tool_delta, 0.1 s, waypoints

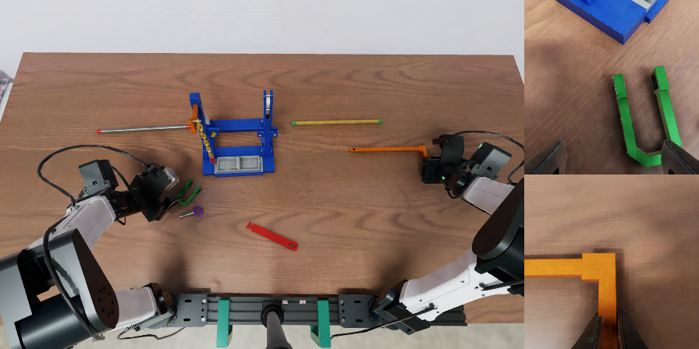R 473 782 325, -2 75 67, 100 0 2, 10. L -230 760 227, 49 75 44, 65 2 -76, 59. Camera 796, 1 94 34, 100 -1 0

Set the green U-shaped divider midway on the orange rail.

R499499500500500500490 L509512501495507500501
